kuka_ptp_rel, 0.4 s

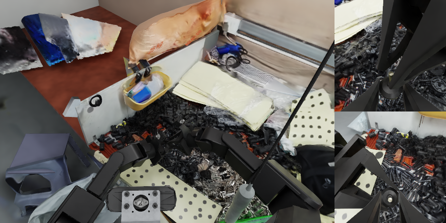R joints -41 33 51 -81 -51 28 36, 508 -80 127, 38 73 -57, 88 -47 -1, 25. L joints 28 -6 -32 76 9 -33 -24, 509 -68 97, 52 -76 -39, -85 -48 -21, 32. Camera -43 -21 855, 70 -5 -71, -3 -100 3

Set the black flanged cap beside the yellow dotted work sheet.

R: PTP_REL {A1 0.03, A2 1.22, A3 -0.57, A4 -1.61, A5 -0.88, A6 -0.14, A7 1.36}
R: GRIP(28.2)
L: PTP_REL {A1 0.07, A2 -0.06, A3 0.01, A4 -0.11, A5 -0.02, A6 -0.06, A7 0.19}
L: GRIP(0.0)
